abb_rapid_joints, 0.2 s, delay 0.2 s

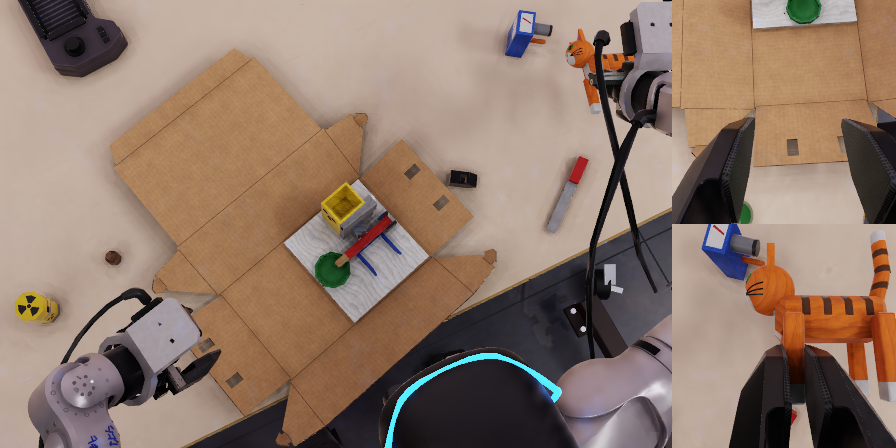R joints -45 -87 20 27 107 66 -19, 315 -365 118, 55 -10 -83, -33 -94 -10, 11. L joints -17 89 0 -15 -42 25 -69, 233 178 127, 15 -62 -77, -98 -21 -1, 51. Camera 123 67 918, 20 -9 -98, -41 -91 0
T_ROB_R: MoveAbsJ [-45.3,-87.3,19.6,26.8,106.6,65.6,-18.7], vmax, fine, tool0;
T_ROB_R: g_MoveTo 10.7;
T_ROB_L: MoveAbsJ [-17.4,88.8,-0.1,-15.3,-42.1,25.4,-68.6], vmax, fine, tool0;
T_ROB_L: g_MoveTo 50.6;

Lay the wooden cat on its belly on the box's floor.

T_ROB_R: MoveAbsJ [-23.0,-91.1,-4.3,13.0,107.1,62.7,-9.6], vmax, fine, tool0;
T_ROB_R: g_MoveTo 0.0;
T_ROB_L: MoveAbsJ [-40.9,77.2,-14.3,-4.4,-40.6,28.1,-76.3], vmax, fine, tool0;
T_ROB_L: g_MoveTo 42.3;
